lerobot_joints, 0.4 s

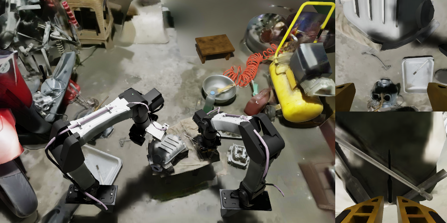R joints 32 105 57 -48 1 22, 231 -184 39, -8 -6 -99, 19 -98 5, 12. L joints -45 94 85 -75 2 70, 222 103 209, 5 -9 -99, -91 42 -9, 78. Camera -194 12 985, 56 0 -83, 3 -100 2
{"right_j1.pos": 32.0, "right_j2.pos": 105.1, "right_j3.pos": 57.2, "right_j4.pos": -48.2, "right_j5.pos": 0.8, "right_j6.pos": 21.6, "right_grip.pos": 13, "left_j1.pos": -45.2, "left_j2.pos": 94.4, "left_j3.pos": 85.4, "left_j4.pos": -75.3, "left_j5.pos": 1.8, "left_j6.pos": 69.9, "left_grip.pos": 83}

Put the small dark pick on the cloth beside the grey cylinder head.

{"right_j1.pos": 32.4, "right_j2.pos": 108.6, "right_j3.pos": 58.2, "right_j4.pos": -48.4, "right_j5.pos": 0.9, "right_j6.pos": 22.6, "right_grip.pos": 13, "left_j1.pos": -45.2, "left_j2.pos": 94.4, "left_j3.pos": 85.4, "left_j4.pos": -75.3, "left_j5.pos": 1.8, "left_j6.pos": 69.9, "left_grip.pos": 84}
